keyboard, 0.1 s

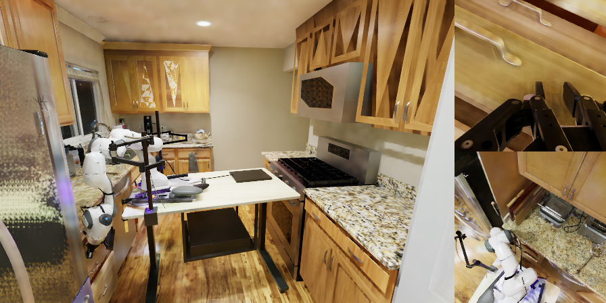R -846 908 1078, -54 82 18, 30 39 -87, 24. Camera 663, 0 24 97, 100 0 0

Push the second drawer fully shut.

> a6 j1 x1
